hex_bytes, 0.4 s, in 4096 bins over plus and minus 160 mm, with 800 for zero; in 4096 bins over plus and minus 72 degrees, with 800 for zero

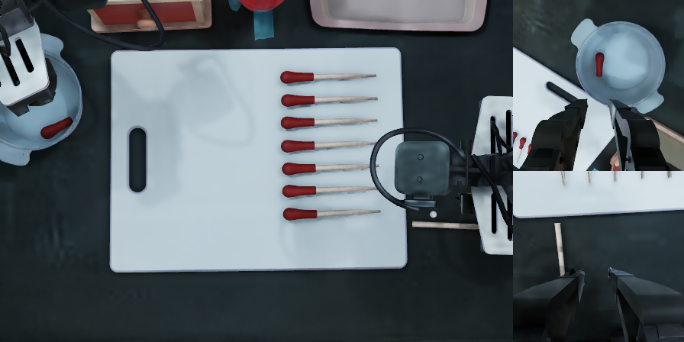R 248 643 32, -3 100 -2, 4 2 100, 18. L -219 606 133, 12 97 -23, -46 26 85, 24. Camera 714, 2 100 7, 100 -2 0

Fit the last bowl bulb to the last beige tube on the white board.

8097F27EC8058097F1B248008008008008008009BC
